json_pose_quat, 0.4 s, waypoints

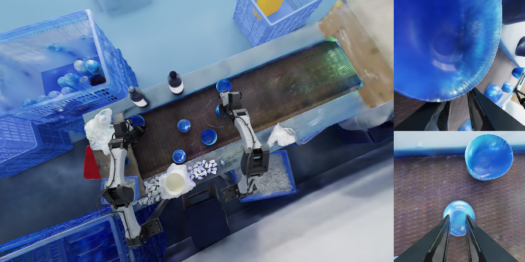R 511 -422 82, 49 1 -87, -1 -100 -1, 29. L 571 97 37, 27 -49 -83, 31 -77 56, 30. Camera 293 -151 1026, 14 -6 -99, -38 -92 0
{"right": {"position": [0.511, -0.422, 0.082], "rotation": [0.005, -0.967, 0.005, -0.255], "gripper": 0.029}, "left": {"position": [0.571, 0.097, 0.037], "rotation": [0.282, 0.936, 0.193, 0.085], "gripper": 0.030}}

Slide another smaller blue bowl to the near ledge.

{"right": {"position": [0.555, -0.420, 0.055], "rotation": [0.002, -0.965, 0.004, -0.263], "gripper": 0.028}, "left": {"position": [0.557, 0.094, 0.083], "rotation": [0.279, 0.936, 0.191, 0.096], "gripper": 0.029}}
